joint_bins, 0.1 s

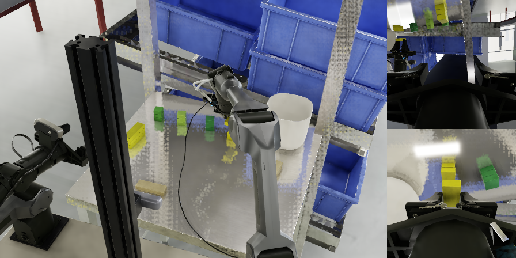R joints 31 124 -111 -24 57 50, 491 -74 87, 46 -4 -89, 15 99 3, 26. L joints -10 1 0 -3 11 10, 183 264 153, 97 -17 -15, 19 97 13, 85. Camera -555 -334 887, 74 27 -62, 34 -94 -1

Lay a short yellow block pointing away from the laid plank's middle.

140 122 141 124 127 141 46 128 128 128 128 128 128 255
